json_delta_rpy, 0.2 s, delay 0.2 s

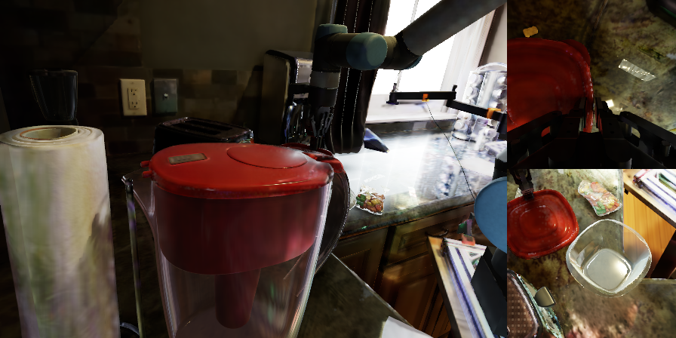R 463 -261 130, 0 0 -100, -33 -94 0, 10. Camera 358 587 370, 30 -88 -37, -94 -34 6

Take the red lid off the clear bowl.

{"arm": {"position": {"x": 0.0, "y": 0.4, "z": 0.2}, "grip": 0.00}}
